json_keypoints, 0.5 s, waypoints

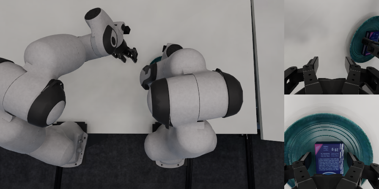R 332 -239 24, 0 0 -100, -20 -98 0, 67. L 372 -50 93, -30 -37 -88, -13 -90 42, 51. Camera 77 -117 1206, 11 0 -99, 0 -100 0
{"right": {"points": [331.8, -238.3, 144.3, 340.4, -196.1, 24.2, 322.8, -280.9, 24.4]}, "left": {"points": [407.7, -6.1, 198.9, 366.9, -82.2, 108.2, 376.2, -18.2, 78.3]}}

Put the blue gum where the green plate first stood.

{"right": {"points": [329.1, -247.1, 192.6, 338.1, -202.0, 73.7, 320.9, -286.8, 71.7]}, "left": {"points": [406.7, -5.5, 198.5, 365.8, -81.4, 107.7, 375.2, -17.3, 77.9]}}
